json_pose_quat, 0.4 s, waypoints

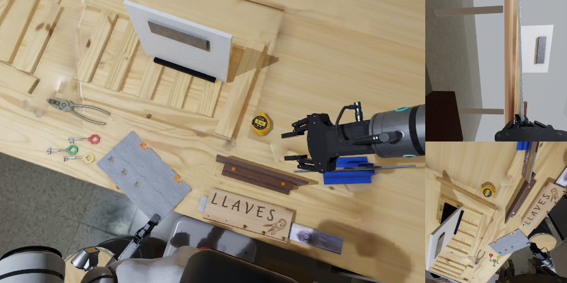R 305 -45 350, -10 55 -83, -89 -42 -17, 33. L 89 187 8, 95 -31 -8, 8 -3 100, 6. Camera 173 51 794, 21 7 -97, 32 -95 0
{"right": {"position": [0.305, -0.045, 0.350], "rotation": [0.219, -0.819, 0.493, 0.195], "gripper": 0.033}, "left": {"position": [0.089, 0.187, 0.008], "rotation": [0.548, 0.596, 0.432, 0.397], "gripper": 0.006}}

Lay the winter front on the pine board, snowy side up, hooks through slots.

{"right": {"gripper": 0.034}, "left": {"position": [0.090, 0.188, 0.014], "rotation": [0.547, 0.598, 0.434, 0.394], "gripper": 0.000}}
